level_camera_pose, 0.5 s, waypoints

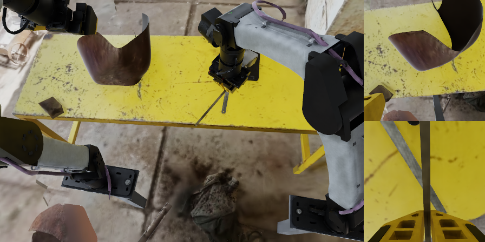R 72 636 408, -1 100 1, 77 1 -64, 6. L -293 405 443, 7 90 43, 98 1 -18, 94. Camera 699, -8 90 43, 100 9 0
R518659352499600501577501436006 L427601361507590543598501482094

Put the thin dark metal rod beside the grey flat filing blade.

R506665349501600499594499467000
